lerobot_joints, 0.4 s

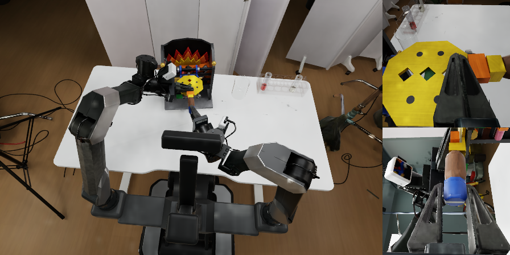R joints 64 106 -39 -65 -37 93, 274 13 260, 88 47 0, -2 3 -100, 23. L joints -22 114 -76 -14 -57 23, 371 30 264, 14 -96 -23, -99 -13 -5, 0. Camera -163 -15 902, 50 3 -87, 8 -100 1
{"right_j1.pos": 64.1, "right_j2.pos": 105.7, "right_j3.pos": -39.4, "right_j4.pos": -65.2, "right_j5.pos": -37.0, "right_j6.pos": 93.5, "right_grip.pos": 25, "left_j1.pos": -21.8, "left_j2.pos": 114.1, "left_j3.pos": -75.7, "left_j4.pos": -13.9, "left_j5.pos": -57.3, "left_j6.pos": 22.9, "left_grip.pos": 0}

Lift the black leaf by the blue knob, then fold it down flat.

{"right_j1.pos": 67.3, "right_j2.pos": 100.6, "right_j3.pos": -31.7, "right_j4.pos": -67.6, "right_j5.pos": -39.8, "right_j6.pos": 90.2, "right_grip.pos": 40, "left_j1.pos": -15.9, "left_j2.pos": 110.2, "left_j3.pos": -74.0, "left_j4.pos": -11.3, "left_j5.pos": -64.1, "left_j6.pos": 13.0, "left_grip.pos": 11}
